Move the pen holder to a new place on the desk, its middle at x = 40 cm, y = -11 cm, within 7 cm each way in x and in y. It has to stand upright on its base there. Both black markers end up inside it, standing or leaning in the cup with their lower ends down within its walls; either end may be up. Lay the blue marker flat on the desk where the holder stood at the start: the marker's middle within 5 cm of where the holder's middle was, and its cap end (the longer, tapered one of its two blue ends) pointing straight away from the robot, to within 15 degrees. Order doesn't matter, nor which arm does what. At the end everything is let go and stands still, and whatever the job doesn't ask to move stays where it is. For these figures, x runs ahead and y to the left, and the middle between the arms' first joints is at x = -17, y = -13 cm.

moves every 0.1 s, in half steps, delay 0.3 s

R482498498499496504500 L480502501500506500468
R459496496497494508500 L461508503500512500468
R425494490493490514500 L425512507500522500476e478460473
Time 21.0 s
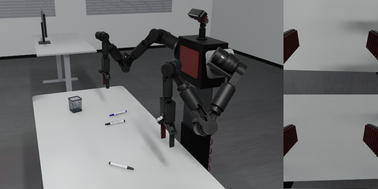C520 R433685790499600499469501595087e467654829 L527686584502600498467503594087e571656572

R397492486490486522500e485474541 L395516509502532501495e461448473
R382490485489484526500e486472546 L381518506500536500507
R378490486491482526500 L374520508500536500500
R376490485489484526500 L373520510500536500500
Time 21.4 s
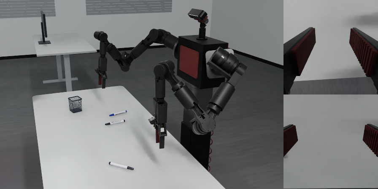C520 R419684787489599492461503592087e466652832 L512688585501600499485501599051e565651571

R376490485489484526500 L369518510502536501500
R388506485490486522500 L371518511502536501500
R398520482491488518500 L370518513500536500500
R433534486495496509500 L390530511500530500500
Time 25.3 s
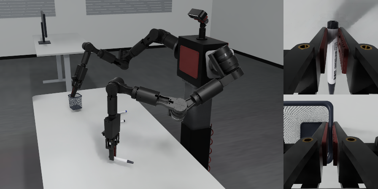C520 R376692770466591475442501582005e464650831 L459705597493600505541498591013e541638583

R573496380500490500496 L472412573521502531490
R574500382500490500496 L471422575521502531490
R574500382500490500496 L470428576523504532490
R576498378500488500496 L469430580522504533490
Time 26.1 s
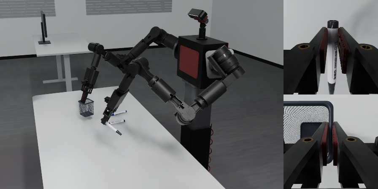C520 R404690725469591472433500574005e467651806 L446670627452581534547491588013e550647580

R576498378500490500496 L470476583524502534490
R576498378500490500496 L481488563519502524490
R576498378498490499496 L491494543512502515490
R564512400498490499496 L495496519506500506490
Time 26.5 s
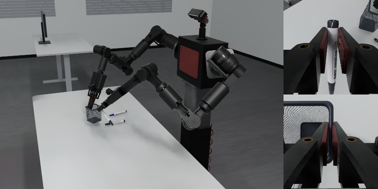C520 R419690700471591470427500569005e472650791 L439661644434559547551489585013e557657585

R552528421500492500496 L500500506
R531542456
R512550483
R506538494
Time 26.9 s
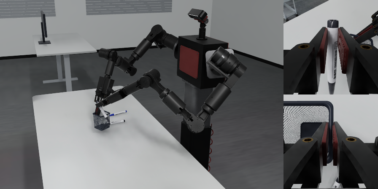C520 R431693680473591468423500564005e478647778 L437661650431552551553487584013e562663589

R503528499
R502512501
R500504500
hold
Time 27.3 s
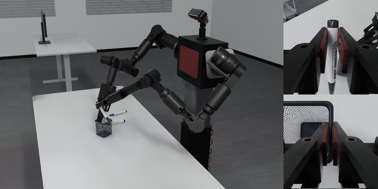C520 R433700677474591468423500564005e481649777 L437661650431552551553487584013e562663589

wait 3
R503492503500500500540 L493500512502500505490
R504484506500500500540 L489502526507500511490
R509460512500500500540 L482506551514502520490
R512442515500500500525 L475510570520502526490
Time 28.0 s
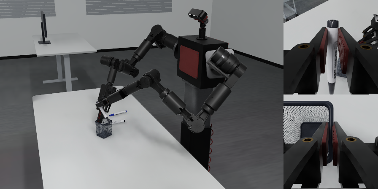C520 R433700677473591467423500564010e481649777 L437660650430550551553488584013e564665591

R517434536501502498511 L474514578524502528490
R522438557503506497505 L473514580523502530490
R524472587507510492500 L481510559518502521490
R527500614510512489500 L488512540513502511490
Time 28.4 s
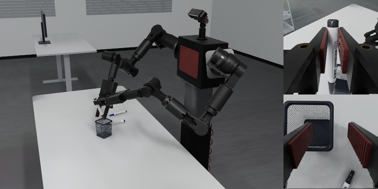C520 R437691682474591468423500564054e479649778 L432661663424530557557489582013e570671599

R526518628514514486500 L495506519507500505490
R529518625514514486500 L499500504
R529518627513514488500 Le497492478
R529518627511514487500 Le497492473
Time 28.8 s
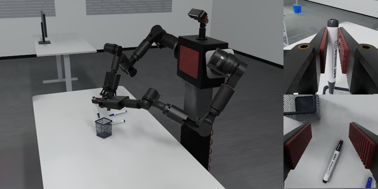C520 R442688700478594476428501570054e477651783 L429662671422516560559488580013e575675605

R528518629512516485500
R528518629514516486500
R526530609510512489500
R522542591507510492500
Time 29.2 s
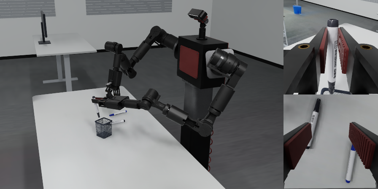C520 R449692730487598488437502578054e477657796 L428662672421515560559487580013e575675604

R518548557506506496500e507522562
R511550527e505514551 Le497494484
R505528510 Le497494484
R502510505
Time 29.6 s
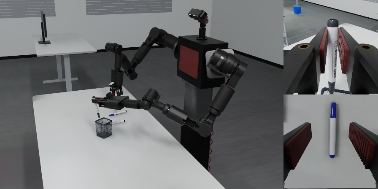C520 R454699749493600495444500583054e478663807 L428662672422515560559487580013e575675603

hold
hold
hold
R503518499500502500482 L506520502
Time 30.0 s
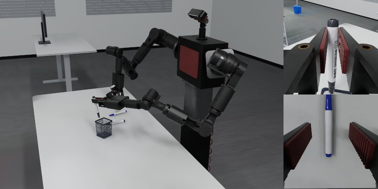C520 R454703750493600495443500582054e479664812 L428662672422515560559487580013e576674602

R506538500500502500482 L510540502
R511560506501502498488 L515572499
R513572505 L519592500
R511558506 L519594500
R509536505e506504525 L519586500
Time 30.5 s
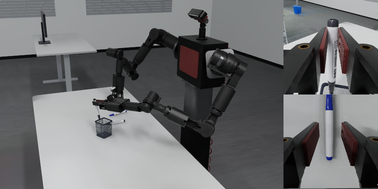C520 R455710750493600495444500583033e482666814 L430669672421514560559488580013e579675601

R503516503e495496519 L513562500
R499506504 L509540499
L504518499
hold
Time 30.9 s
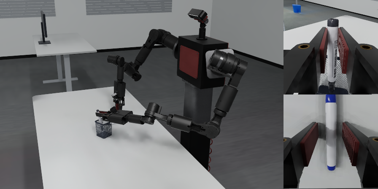C520 R457718750493600495445500583035e485669819 L434687673422515560559487580013e584676601

hold
hold
R502500501500500500472 L500502500498500499520
R500500500500500500472 L500500500498500499520
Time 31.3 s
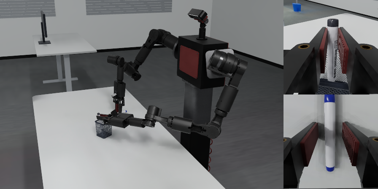C520 R456718750493600495445500583035e485668819 L434688673422515560559488580013e585676601

R500498500500500500482 L500500500500502500518
R499496502500500500495 L498500499500500500506
R499498502500500500495
R500500500500500500495
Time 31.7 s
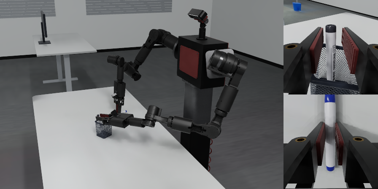C520 R457718750493600495444500583013e485668819 L434689673422515560559488580028e585676601

hold
R498480499 L506496496
R496460501 L512492490
R466452505499504502490 L525486479
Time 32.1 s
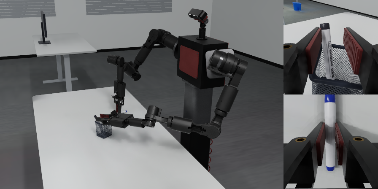C520 R457718750493600495444500583013e484668819 L434689672422516560559487580031e585676600

R442452509 L536482471
R404472519500508500490 L556476439
R376490525500512500490e447458517 L572472413
R366498530500514500490e449456518 L577474394
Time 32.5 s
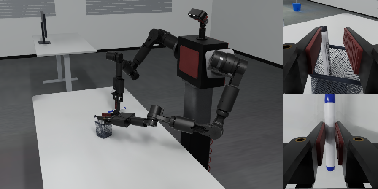C520 R451710752493600495445500584013e479664818 L439686669422515560559487580031e591675596

R363500532500514500490 L580478384
R366500530500514500490 L574480389
R364500530500514500490 L573480392
R366498528499514502490 L551486423e551488489
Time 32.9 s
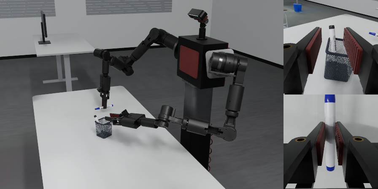C520 R425709757494600496452501588013e469656819 L454680649422515560559488580031e605672587

R364498530499514502490 L537492445e533494497
R375504527500514500490 L518496474
R387510523500512500490 L505500493
R427528514500508500490
